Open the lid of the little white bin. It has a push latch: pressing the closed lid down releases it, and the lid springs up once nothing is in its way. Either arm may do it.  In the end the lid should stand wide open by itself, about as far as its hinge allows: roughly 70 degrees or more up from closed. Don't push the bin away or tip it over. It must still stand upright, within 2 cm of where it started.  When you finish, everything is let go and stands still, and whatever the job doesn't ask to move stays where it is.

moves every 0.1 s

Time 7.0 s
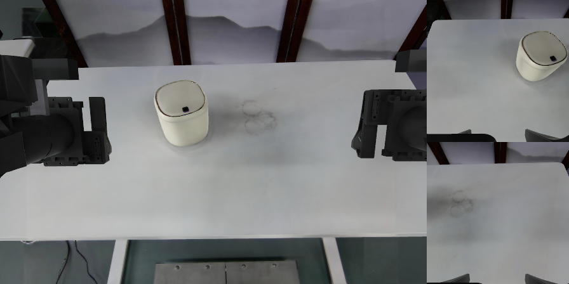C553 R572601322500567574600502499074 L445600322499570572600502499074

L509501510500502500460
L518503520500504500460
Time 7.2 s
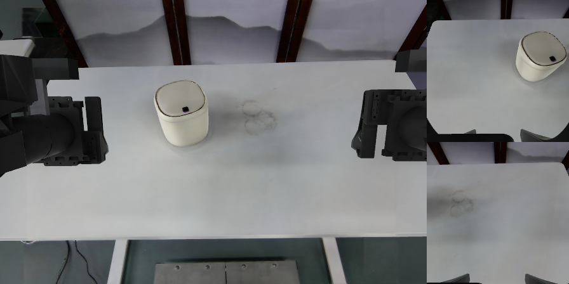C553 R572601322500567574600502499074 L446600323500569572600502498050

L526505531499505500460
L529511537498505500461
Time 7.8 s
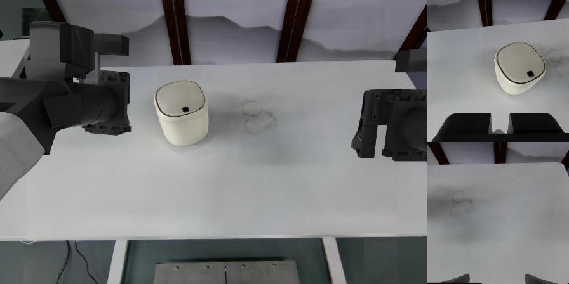C553 R572601322500567574600502499074 L460602339509570571599501486000

L528515537498504500500
L529517536498504500500
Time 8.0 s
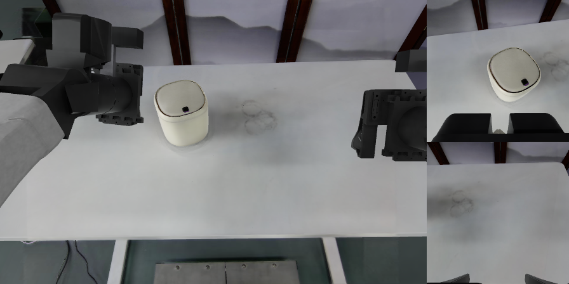C553 R572601322500567574600502499074 L465603344512570571599501483000

L529519536498504500500
L529522535497504501500
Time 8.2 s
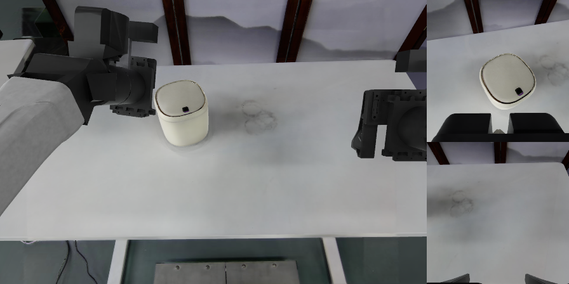C553 R572601322500567574600502499074 L469604350514570570598501480000

L528523533497504501500
L526523530497504500500
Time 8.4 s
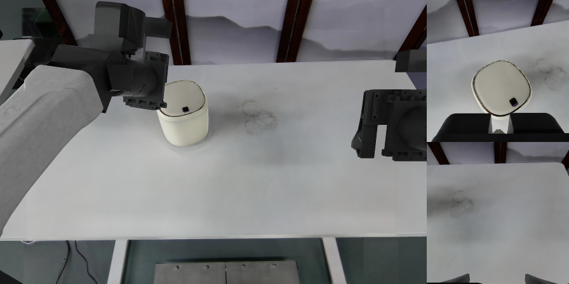C553 R572601322500567574600502499074 L474606355516570570597501477000

L520522522497503500500
L516520518497503500500
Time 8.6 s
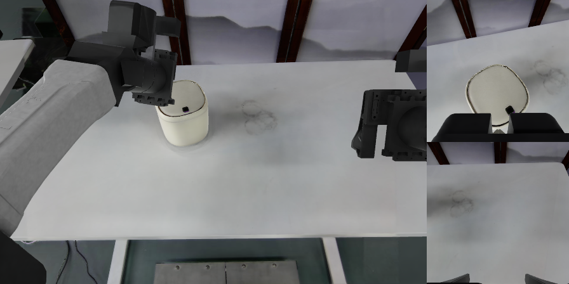C553 R572601322500567574600502499074 L476608359516570569597501476000

L515519515497503501500
L514520514497503501500
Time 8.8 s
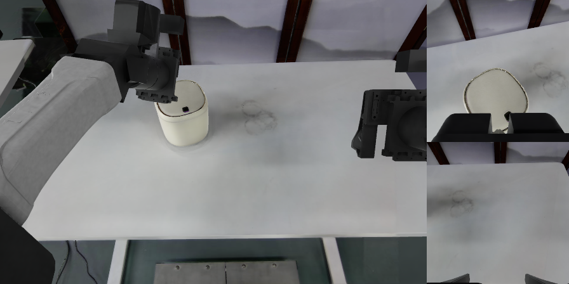C553 R572601322500567574600502499074 L478608361517570570597501475000

L513521511496503501500
L511522509496503501500
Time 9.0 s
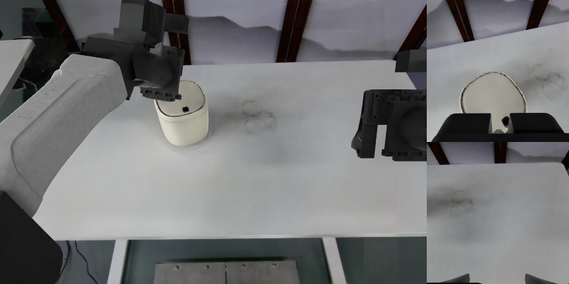C553 R572601322500567574600502499074 L479609363517570569597501475000

L510521508496503501500
L510521507496503501500
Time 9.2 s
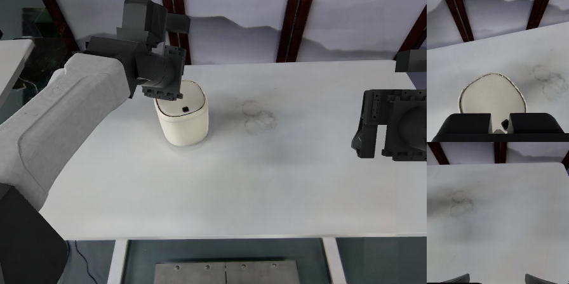C553 R572601322500567574600502499074 L480609364518570569597501475000

L511520507496503501500
L512521506496504501500
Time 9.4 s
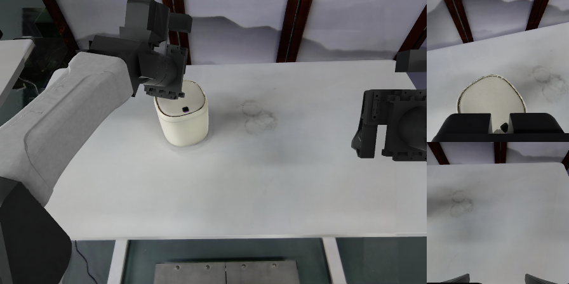C553 R572601322500567574600502499074 L481610365518570569597501474000

L510520504496503501500
L508520501496503501500
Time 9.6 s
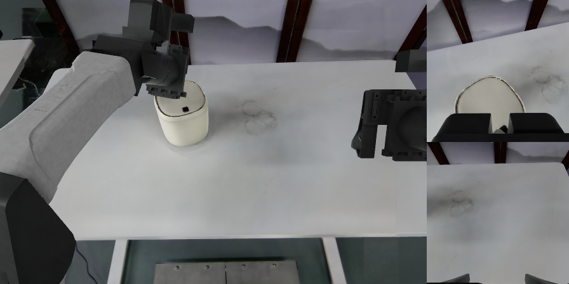C553 R572601322500567574600502499074 L481610366518570569597501474000

L506519501496503501500
L506518501496503501500
L506518501496503501500
L506518501496503501500
L506518500496503501500
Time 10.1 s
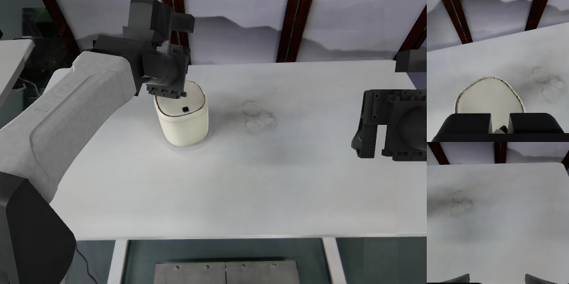C553 R572601322500567574600502499074 L481610366518570569596501474000

L506519500496503501500
L505517499496502501500
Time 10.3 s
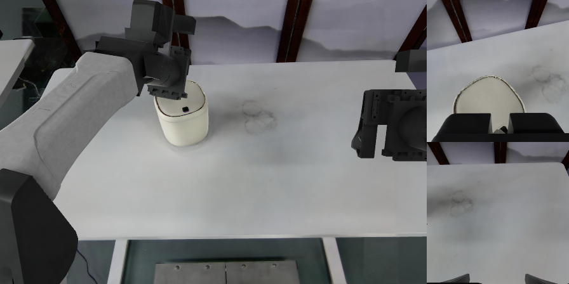C553 R572601322500567574600502499074 L481612366518570569596501473000

L505514499497502500500
L505513499497502500500
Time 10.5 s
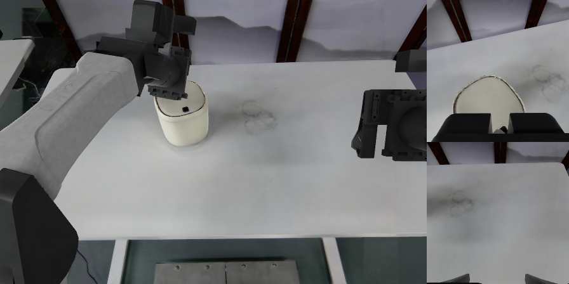C553 R572601322500567574600502499074 L482612366518570569596501473000

L504513499497502500500
L504512499497502500500
L504513499497502500500
L505513499497502500500
L505513499497502500500
L504513499497502500500
L505513499497502500500
L505513499497502500500
L504513499497502500500
L504513499497502500500
L504512499497502500500
L504513499497502500500
L505513499497502500500
L504513499497502500500
L506521502497502500500
L508529505497502500500
L507537501497502500500
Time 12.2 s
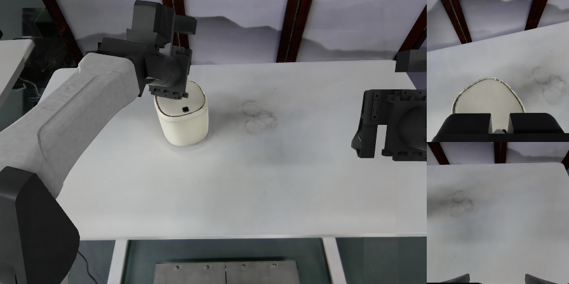C553 R572601322500567574600502499074 L482612368518569570596501473000

L505544494496502501500
L501549484495502501500
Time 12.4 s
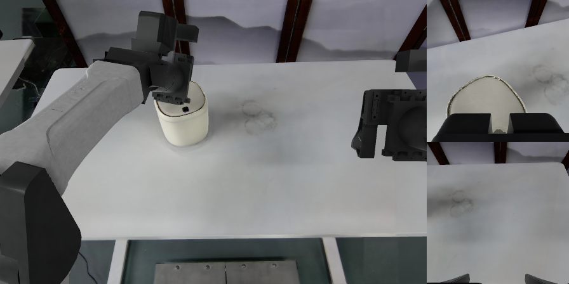C553 R572601322500567574600502499074 L482619367518571568596501473000

L499546479496502501500
L498534480
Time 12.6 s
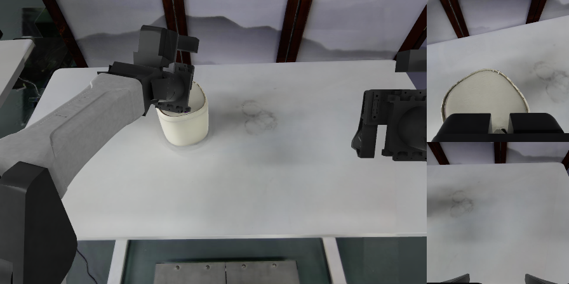C553 R572601322500567574600502499074 L482621367519568571596501473000

L496539474495502501500
L496540474491502502500
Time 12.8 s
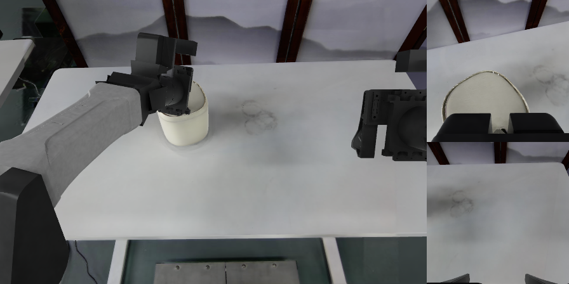C553 R572601322500567574600502499074 L482621367520564574596501473000

L496541473489502503500
L498518478487502503500
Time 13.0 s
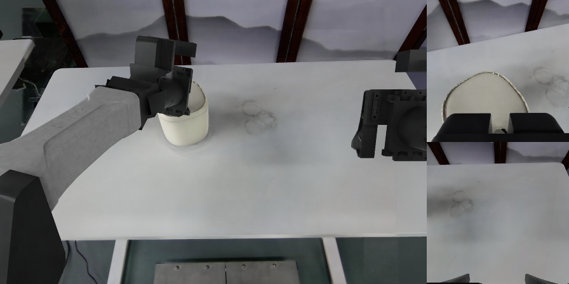C553 R572601322500567574600502499074 L482621367520563575596501473000

L499495483486502504500
L499473478486502504500
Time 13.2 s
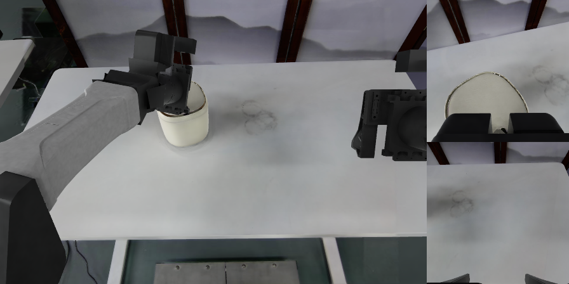C553 R572601322500567574600502499074 L482617366520565574596501473000

L500458476488502503500
L499468454488502503500
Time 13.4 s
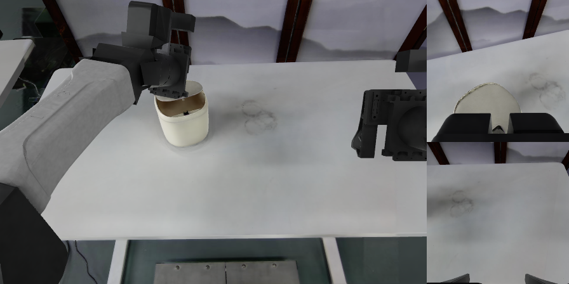C553 R572601322500567574600502499074 L483606366520564574596501472000

L499480435487501503500
L494493427488501503540
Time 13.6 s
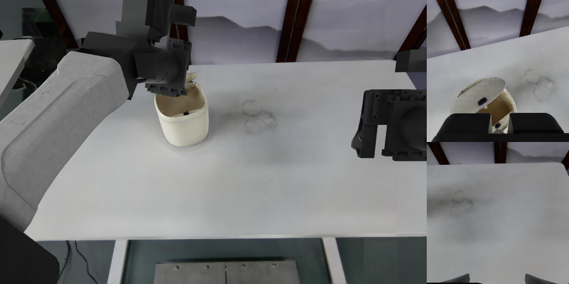C553 R572601322500567574600502499074 L484602359521567571595501470004

L489497434490500502540
L486503448492499502540
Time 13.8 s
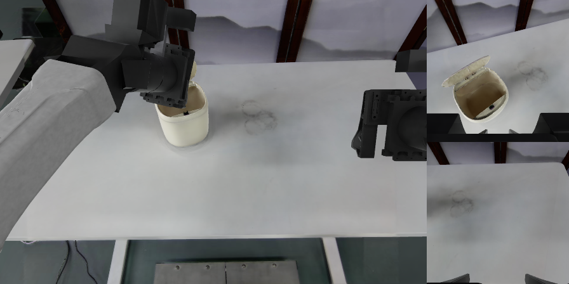C553 R572601322500567574600502499074 L483598350522567570595501469038

L486508460493498502540
L488513466492498502527
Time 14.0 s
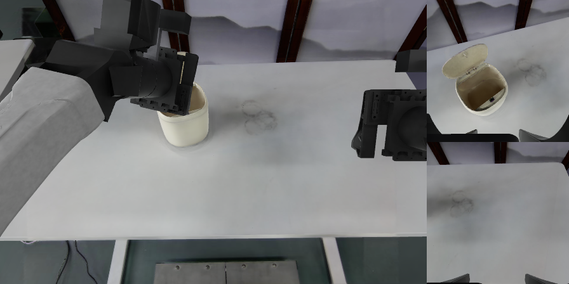C553 R572601322500567574600502499074 L482598346522568570595501469066

L488513470492498502517
L490510473494498501500
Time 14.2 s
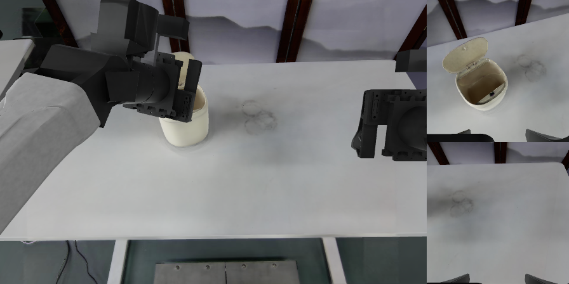C553 R572601322500567574600502499074 L481598343522569569595501469075

L490508474494497501500
L491508476495498501500
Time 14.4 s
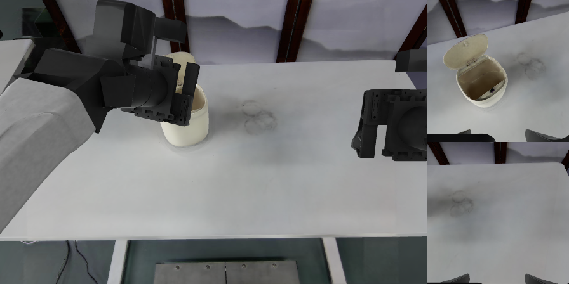C553 R572601322500567574600502499074 L480598341522569569595501469074

L491507477495498501500
L491509477495498501500
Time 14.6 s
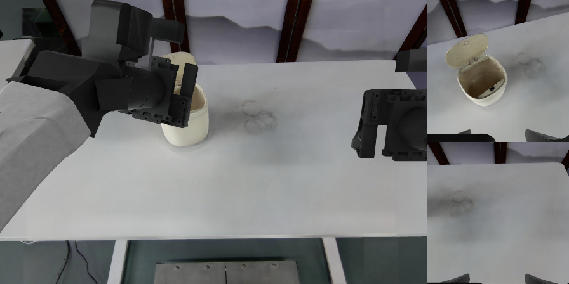C553 R572601322500567574600502499074 L480597340522569569595501469074

L492509478495498501500
L493510481494498501500
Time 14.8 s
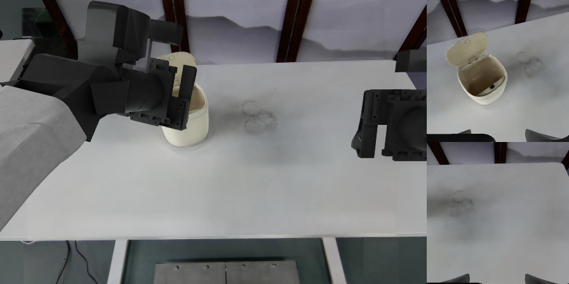C553 R572601322500567574600502499074 L479597339522568569595501469074

L493510484494498501500
L494511485494498502500
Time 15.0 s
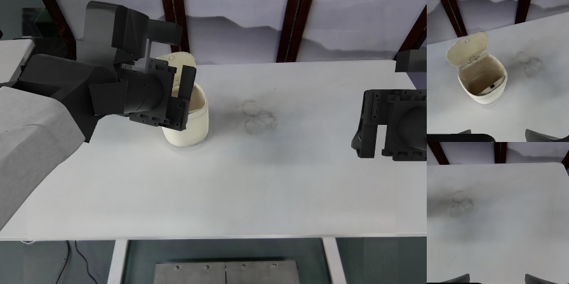C553 R572601322500567574600502499074 L479597338522569569595501469074

L494511485494498502500
L494511486494498501500
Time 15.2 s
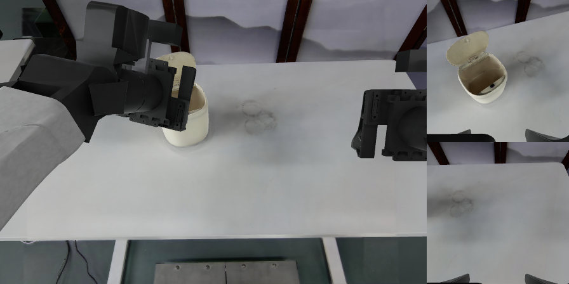C553 R572601322500567574600502499074 L479597338522569569595501469074

L494511486495498501500
L494510486495498501500
L494510487495498501500
L495510487495498501500
L495510487495498501500
L494510487495498501500
L495510487495498501500
L495510487495498501500
L495510487495498501500
L495510487495498501500
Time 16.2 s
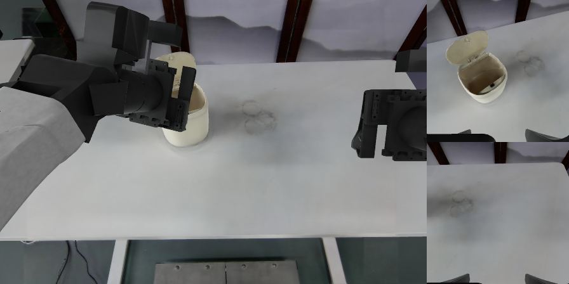C553 R572601322500567574600502499074 L479597338522569569595501469074

L495510487495498501500
L495509488495498501500
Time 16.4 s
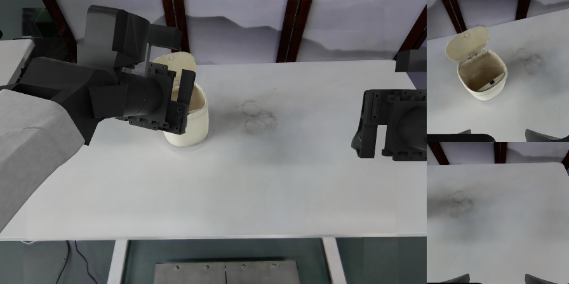C553 R572601322500567574600502499074 L479599336522571567595500470074

L496506491497498501500
L497503495
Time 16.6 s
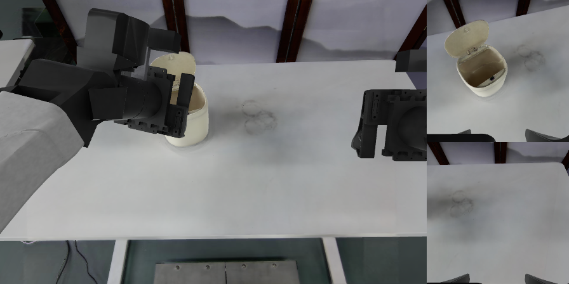C553 R572601322500567574600502499074 L479599335521572566595500470074

L498501497
L498501499
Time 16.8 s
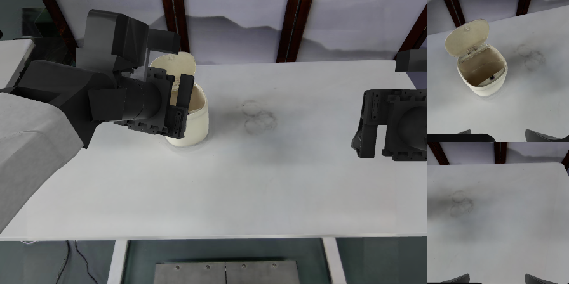C553 R572601322500567574600502499074 L478599335521572566596499470074

L498501499
L498501499
L498501499
L498501499
L498501499
L498501499
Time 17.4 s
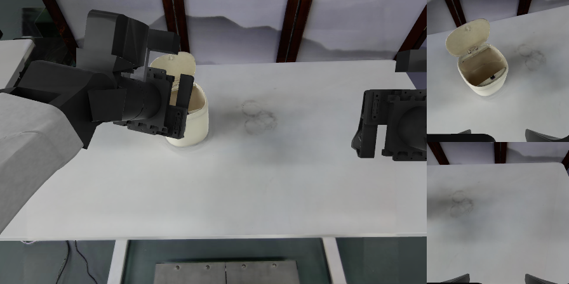C553 R572601322500567574600502499074 L478600335520572566596500471074

hold
hold
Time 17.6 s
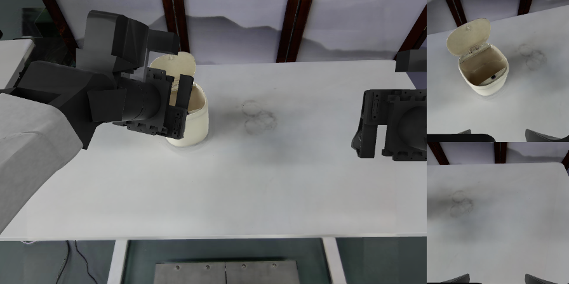C553 R572601322500567574600502499074 L478600335520572567596500471074

hold
hold
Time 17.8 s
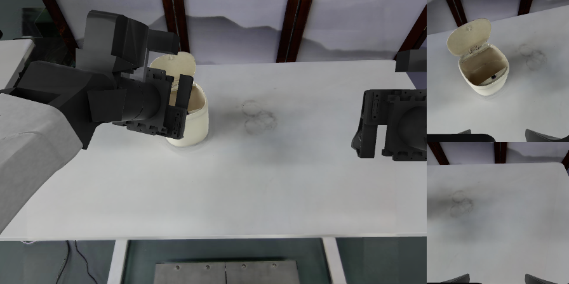C553 R572601322500567574600502499074 L478600335520572567596500471074

hold
hold
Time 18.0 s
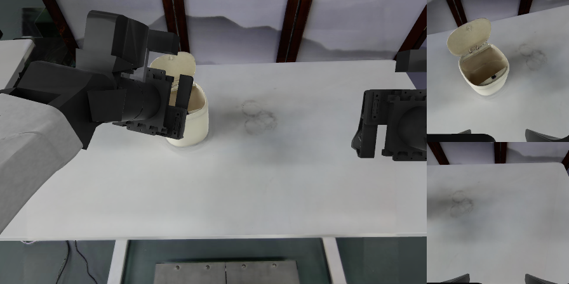C553 R572601322500567574600502499074 L478600335520572567596500471074

hold
hold
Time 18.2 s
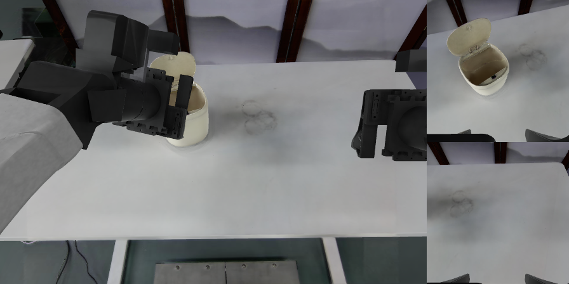C553 R572601322500567574600502499074 L478600335520572567596500471074

done
